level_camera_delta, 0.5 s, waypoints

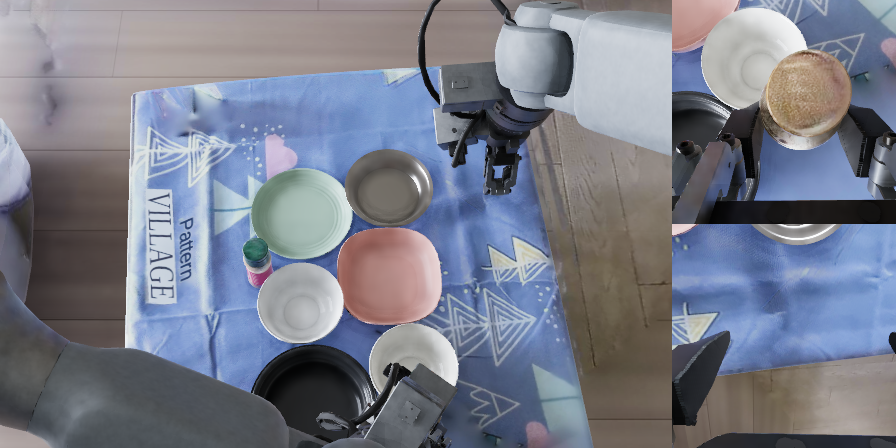R 191 907 533, -3 98 20, -5 -20 98, 98. L 94 906 198, 29 86 43, 82 1 -57, 45. Camera 1035, 0 90 43, 100 0 0

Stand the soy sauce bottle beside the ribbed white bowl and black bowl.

L509546487499501500455
